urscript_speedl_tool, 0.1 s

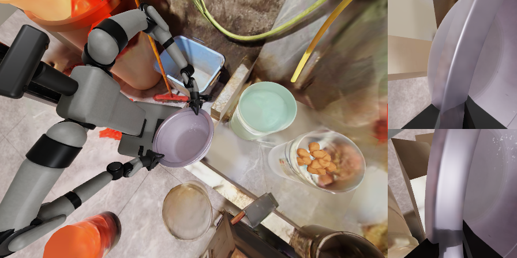R -277 748 17, 57 79 23, 42 -53 74, 14. L -71 777 288, 10 53 -84, -53 -69 -50, 14. Camera 1063, -12 97 23, 99 12 0

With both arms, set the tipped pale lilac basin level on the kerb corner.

speedl(in_tool([-0.019, -0.003, -0.006, 0.05, 0.13, 0.23]), a=5) # right
rq_move(255) # right
speedl(in_tool([0.053, 0.011, 0.032, 0.05, -0.27, -0.08]), a=5) # left
rq_move(255) # left
